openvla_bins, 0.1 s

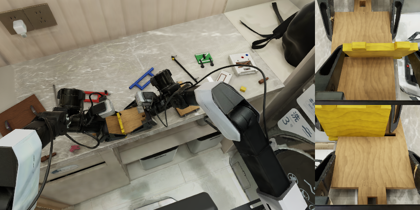R -94 53 736, -87 47 17, -34 -81 48, 90. L -127 66 698, 75 10 66, 32 81 -49, 82. Camera 675, 0 -52 -85

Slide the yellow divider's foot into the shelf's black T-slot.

128 128 128 128 128 128 124 128 127 129 128 128 128 206
